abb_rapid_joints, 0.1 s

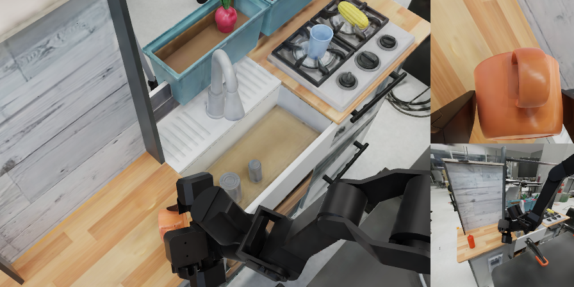R joints 20 138 59 40 3 -50, 478 169 195, 74 23 -63, 66 -44 61, 51. Camera 223 315 966, 37 -34 -86, -68 -73 0
MoveAbsJ [20.4,138.1,59.0,39.7,2.7,-49.9], vmax, fine, tool0;
g_MoveTo 51.5;

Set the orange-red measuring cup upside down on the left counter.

MoveAbsJ [23.1,137.8,60.6,36.7,4.7,-75.2], vmax, fine, tool0;
g_MoveTo 41.0;
